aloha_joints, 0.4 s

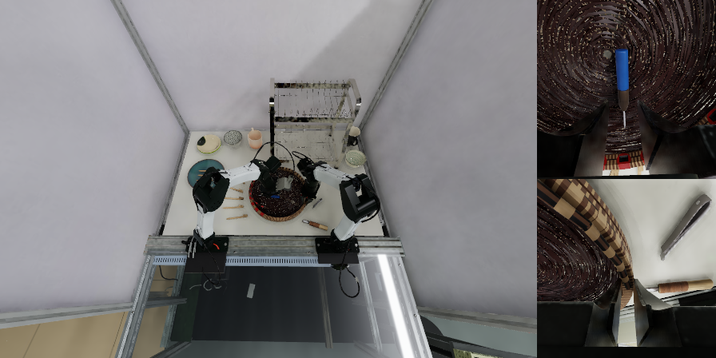R joints 26 97 59 -54 1 52, 213 -176 47, -3 -3 -100, -44 -89 4, 14. L joints -45 114 80 -44 17 48, 262 14 43, -7 -36 -93, -100 8 4, 34. Camera -190 -4 979, 50 2 -87, 1 -100 -2
[-0.781, 1.997, 1.397, -0.764, 0.302, 0.837, 0.38, 0.446, 1.696, 1.025, -0.948, 0.016, 0.912, 0.16]

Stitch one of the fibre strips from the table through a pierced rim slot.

[-0.663, 1.983, 1.569, -1.061, 0.287, 1.205, 0.38, 0.446, 1.700, 1.016, -0.939, 0.019, 0.917, 0.00]
